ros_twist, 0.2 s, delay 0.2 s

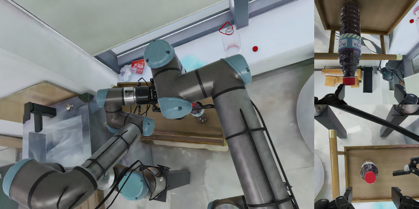R 372 24 587, -4 1 -100, 4 100 1, 70. L 397 90 520, 18 -90 -39, 98 20 0, 87. Camera 139 -187 1347, 23 39 -89, 11 -92 -37

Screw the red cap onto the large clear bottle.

right_twist: {linear: {x: 0.184, y: -0.023, z: -0.071}, angular: {x: 0.02, y: -0.03, z: 0.47}}
right_gripper: {position: 0.070}
left_twist: {linear: {x: 0.000, y: 0.000, z: 0.000}, angular: {x: 0.00, y: 0.00, z: 0.00}}
left_gripper: {position: 0.088}
